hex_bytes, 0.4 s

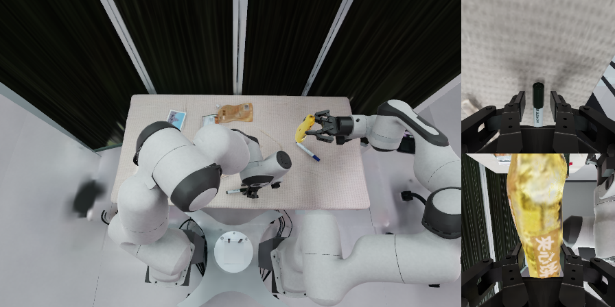R 314 873 472, -100 2 1, -1 1 -100, 43. L 78 1111 284, -35 94 -7, 16 -1 -99, 32. Camera 1139, 1 93 38, 100 -1 0

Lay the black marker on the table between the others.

800800800800800800F6B8017FC8008008008009E8
